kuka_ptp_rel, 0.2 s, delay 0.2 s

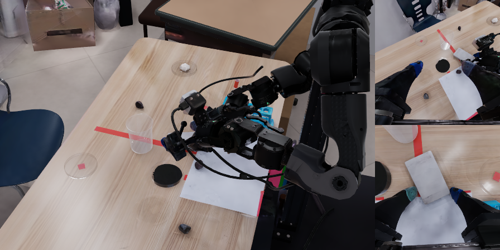R joints 12 -9 -30 55 11 -35 -29, 311 -11 20, 56 -5 -83, -7 -100 1, 75. L joints 14 -38 4 113 -30 -12 32, 307 157 197, 75 -36 -55, -48 -87 -9, 87. Camera 77 856 912, 21 -70 -68, -96 -29 1

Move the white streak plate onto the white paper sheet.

R: PTP_REL {A1 0.92, A2 -0.23, A3 -1.02, A4 -2.01, A5 2.19, A6 -1.28, A7 1.93}
R: GRIP(33.4)
L: GRIP(86.3)
